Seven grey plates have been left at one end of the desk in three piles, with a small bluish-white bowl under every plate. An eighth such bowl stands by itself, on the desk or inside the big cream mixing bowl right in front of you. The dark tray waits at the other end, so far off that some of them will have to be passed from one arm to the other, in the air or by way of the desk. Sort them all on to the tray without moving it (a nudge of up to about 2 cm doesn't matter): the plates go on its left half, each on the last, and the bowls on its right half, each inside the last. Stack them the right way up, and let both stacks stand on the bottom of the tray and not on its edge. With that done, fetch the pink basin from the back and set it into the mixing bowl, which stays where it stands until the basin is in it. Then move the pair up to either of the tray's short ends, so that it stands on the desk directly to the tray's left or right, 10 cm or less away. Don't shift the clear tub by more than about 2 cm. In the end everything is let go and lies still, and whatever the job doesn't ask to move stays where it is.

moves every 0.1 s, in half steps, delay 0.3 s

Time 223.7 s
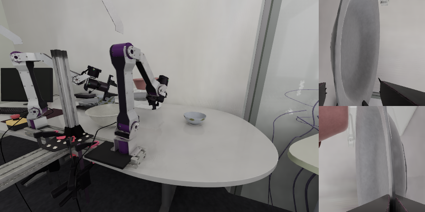C515 R479545458454528584512596475003 L438535459578535552529406519039

hold
L515514511501502497500
L530528520505502496500
L536544524
L532548524
L526534521498500501500
L514520513
L512516512
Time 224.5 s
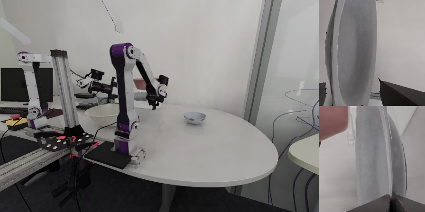C515 R479545458454528584512596475003 L443539461580531552526405516039

L514512512
L514512512
L511514511
L511512511
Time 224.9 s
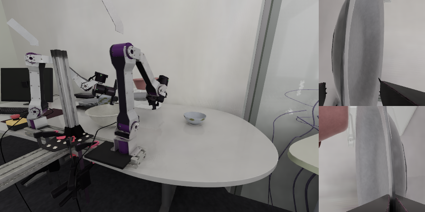C515 R479545458454528584512596475003 L446542464580531552526405517039

L511512511
L511512511
L508508508
L502506506501500502461
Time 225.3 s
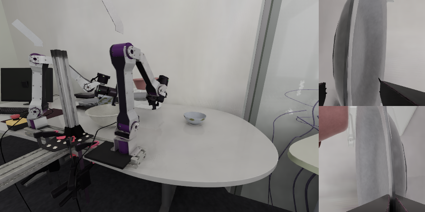C515 R479545458454528584512596475003 L449544465580531552526405517039

L500502504500500500461
L500502504500500500475
L500500504500500500495
L500498504500500500495
